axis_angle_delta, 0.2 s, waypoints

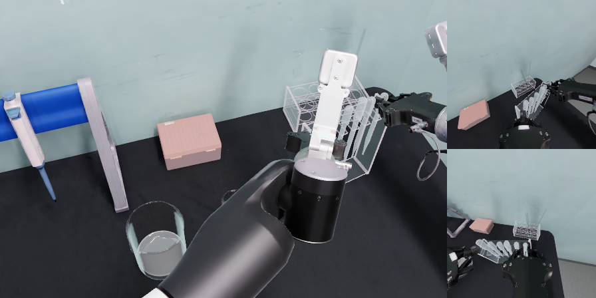R 650 -322 211, 84 21 -50, 25 -97 0, 10. L 614 -191 200, 76 -37 -53, -44 -90 0, 0. Camera 166 62 799, 60 -13 -79, -22 -98 0

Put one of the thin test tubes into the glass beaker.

right position: -2.2 -0.5 10.0; rotation: -0.23 -0.11 -0.97 0.4; gripper: 0.9
left position: -0.2 0.1 -0.6; rotation: 0.59 0.80 -0.08 0.9
